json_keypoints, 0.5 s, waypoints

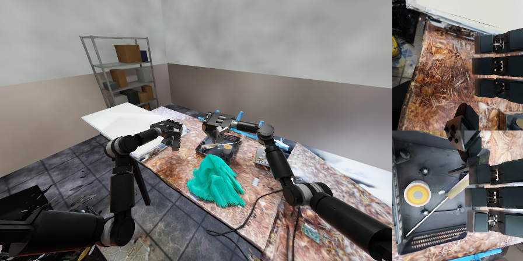R 670 -101 114, 12 -14 -98, -93 -36 -6, 1, tips -113 -74 123, -86 -82 113, -60 -96 113, -38 -114 105. L 595 116 111, -22 11 -97, 95 25 -18, 21, tips -111 71 127, -95 96 123, -71 113 123, -49 132 116. Base. Camera 34 1 601, 83 0 -55, 0 -100 0
{"right": {"points": [655.8, -83.9, 231.6, 679.9, -97.0, 114.3, 660.4, -104.5, 113.0], "thumb": [-112.7, -73.8, 123.1], "index": [-86.2, -82.0, 113.2], "middle": [-60.2, -96.4, 113.0], "ring": [-38.0, -113.7, 105.1]}, "left": {"points": [620.8, 102.3, 227.4, 614.0, 121.2, 107.4, 575.2, 110.9, 114.9], "thumb": [-111.2, 70.8, 126.6], "index": [-95.4, 95.6, 123.1], "middle": [-70.9, 112.8, 123.2], "ring": [-48.8, 131.7, 116.2]}, "base": [0.0, 0.0, 0.000]}

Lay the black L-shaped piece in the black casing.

{"right": {"points": [654.9, -85.8, 230.9, 682.4, -100.8, 114.7, 663.8, -108.1, 112.9], "thumb": [-112.8, -73.4, 123.5], "index": [-86.5, -82.4, 113.1], "middle": [-60.3, -96.5, 113.1], "ring": [-38.1, -113.8, 105.2]}, "left": {"points": [652.1, 99.3, 185.0, 635.0, 110.2, 65.0, 599.4, 94.3, 75.4], "thumb": [-111.3, 70.9, 126.5], "index": [-94.8, 94.8, 122.7], "middle": [-71.2, 113.2, 123.3], "ring": [-48.3, 130.9, 115.8]}, "base": [0.0, 0.0, -0.001]}
